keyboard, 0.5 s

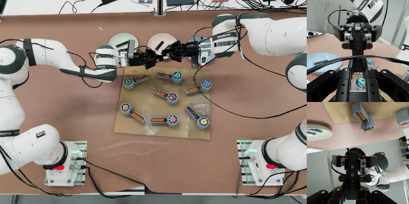R 36 816 563, -98 17 -2, -1 -18 -98, 19. L 20 854 556, 100 -5 0, -1 -18 -98, 20. Camera 1037, -3 94 34, 100 3 0

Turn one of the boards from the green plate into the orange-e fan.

R> x19 L> w1 x20
